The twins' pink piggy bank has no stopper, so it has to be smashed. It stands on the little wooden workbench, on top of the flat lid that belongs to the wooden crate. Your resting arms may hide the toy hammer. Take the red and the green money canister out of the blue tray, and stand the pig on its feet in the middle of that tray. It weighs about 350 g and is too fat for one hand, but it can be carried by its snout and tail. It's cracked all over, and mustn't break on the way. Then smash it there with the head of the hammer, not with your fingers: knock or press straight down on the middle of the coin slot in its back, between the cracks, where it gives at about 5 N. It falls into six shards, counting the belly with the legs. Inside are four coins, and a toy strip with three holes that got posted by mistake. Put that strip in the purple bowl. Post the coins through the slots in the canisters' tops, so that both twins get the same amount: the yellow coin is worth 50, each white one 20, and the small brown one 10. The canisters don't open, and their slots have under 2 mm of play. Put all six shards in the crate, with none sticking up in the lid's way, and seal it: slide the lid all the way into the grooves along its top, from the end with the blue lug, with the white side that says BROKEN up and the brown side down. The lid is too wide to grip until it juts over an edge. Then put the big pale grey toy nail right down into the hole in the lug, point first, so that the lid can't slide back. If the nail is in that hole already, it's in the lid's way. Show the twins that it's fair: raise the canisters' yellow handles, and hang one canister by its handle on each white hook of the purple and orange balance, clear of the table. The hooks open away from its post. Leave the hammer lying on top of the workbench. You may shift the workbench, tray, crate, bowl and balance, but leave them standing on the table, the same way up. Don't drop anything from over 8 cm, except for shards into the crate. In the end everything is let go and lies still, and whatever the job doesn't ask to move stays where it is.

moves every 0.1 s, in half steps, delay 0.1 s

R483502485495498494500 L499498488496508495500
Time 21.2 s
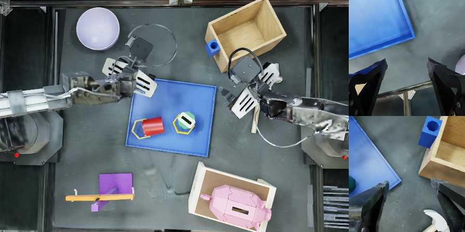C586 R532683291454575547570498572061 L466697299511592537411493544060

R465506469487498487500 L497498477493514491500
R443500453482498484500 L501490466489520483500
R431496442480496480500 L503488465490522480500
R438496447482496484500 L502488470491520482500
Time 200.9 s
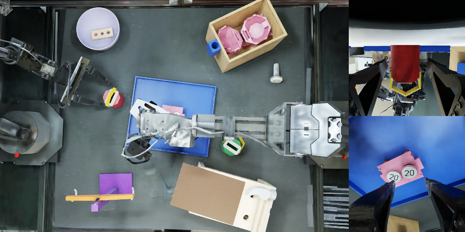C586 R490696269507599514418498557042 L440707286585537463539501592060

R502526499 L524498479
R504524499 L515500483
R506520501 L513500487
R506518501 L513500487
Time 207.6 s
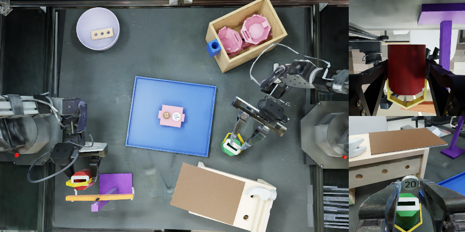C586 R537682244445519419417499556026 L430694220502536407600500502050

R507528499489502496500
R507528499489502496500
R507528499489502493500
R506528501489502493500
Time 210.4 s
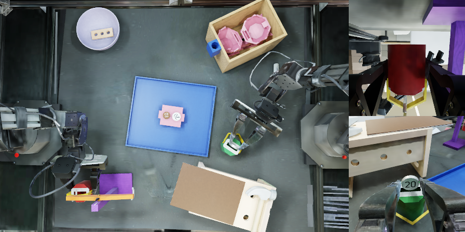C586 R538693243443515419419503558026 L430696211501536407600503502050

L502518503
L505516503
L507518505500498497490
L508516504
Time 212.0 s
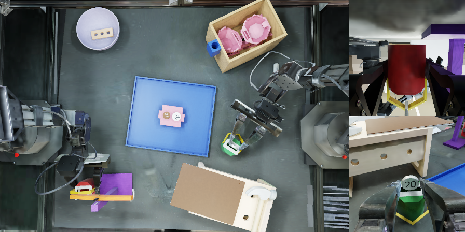C586 R538693243443516419418503558026 L430702212501536407600502502050

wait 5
R497498500
R499506498
R499512498
R499512498
R500514500
R500512500
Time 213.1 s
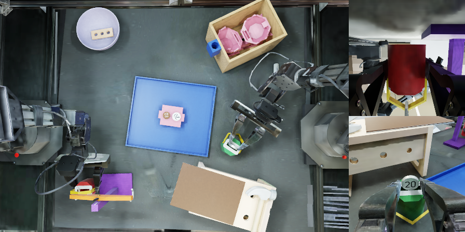C586 R538694243443516419418503558026 L430702212501537407600502502050

R500510500
R500506500
R500504500
R502504499
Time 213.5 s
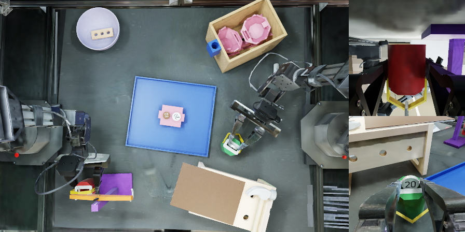C586 R538695243443516419418503558026 L430702212501537407600502502050

hold
R502504499
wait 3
R500502500499502498514 L500500500500500500514
R502502499500500500513 L500500500500500500512
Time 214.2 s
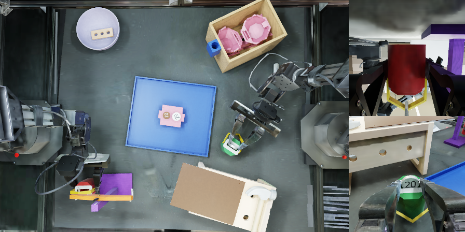C586 R538695243443516419418503558028 L430702212501537407600502502051

R500484500502502499508 L500498513499500498509
R500464497503500495500 L499498528
R484464505513506487500 L503494549
R470474511520510480500 L504494560502500499500
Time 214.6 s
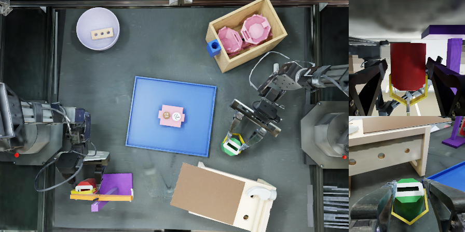C586 R537693244443519420419504559038 L430702215501536407600501502060

R464488516523512474500 L501484563
R459494519525512473500 L500474561
R456494522526512475500 L498470550
R456494522526514475500 L500472536
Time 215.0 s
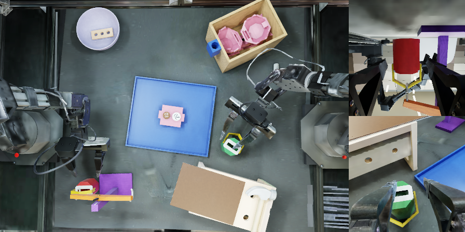C586 R532692246443538428425511565038 L430699225501536407600501502060

R455492523527514473500 L497480522
R455492523527514473500 L500488516
R453490524527512476500 L500494510
R455490523527512476500 L502496506
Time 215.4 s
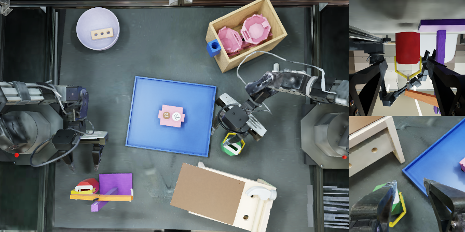C586 R527693249447559439434516573038 L429696229501536407600501501060

R455492523526512475500 L502496503
R455494523527512473500 L502496503
R453492524527512473500 L504498502
R453494524527510473500 L504498502
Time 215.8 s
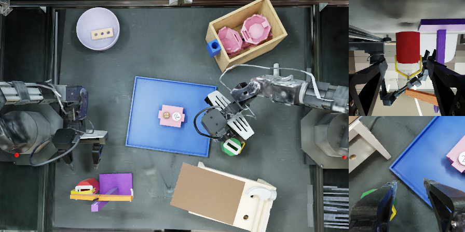C586 R521693253456577453444518581038 L429696229500536407600501501060

R453494524527510476500
R453492527527510476500
R453492524526510475500
R453488524527510476500
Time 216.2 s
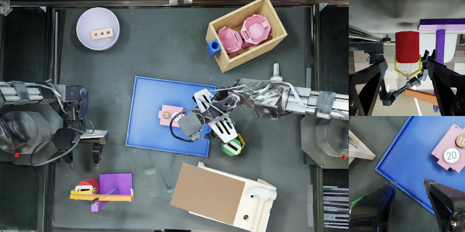C586 R515694256470590468454516587038 L430696229501536407600501501060

R451488526527510476500
R453486524526510475500
R452486523526512475500
R452484523526510475500
